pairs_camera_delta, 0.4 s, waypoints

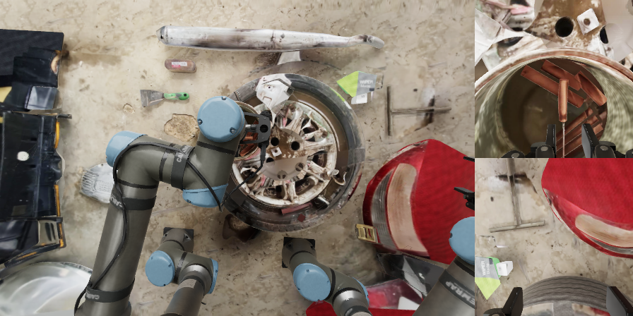R 580 40 568, 9 -24 97, -5 97 24, 78. L 1 -69 671, 11 0 99, -5 100 0, 28. Camera 990, -4 6 -100

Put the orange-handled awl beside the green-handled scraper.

R: position x=+0 y=+0 z=+0 rotation rx=+0.1 ry=+0.0 rz=+0.0 grip=+1 | L: position x=+2 y=-3 z=+76 rotation rx=+0.0 ry=+0.3 rz=+0.7 grip=+1
